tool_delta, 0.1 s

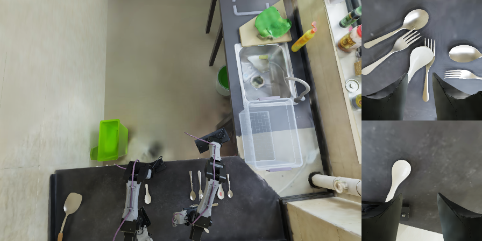R -233 1215 -331, 11 98 -19, -86 0 -52, 49. L 80 1256 -339, -29 95 -12, -12 8 99, 34. Camera 1348, 0 99 17, 100 0 0

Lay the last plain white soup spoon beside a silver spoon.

R500500500500500500501 L474481482495506523501
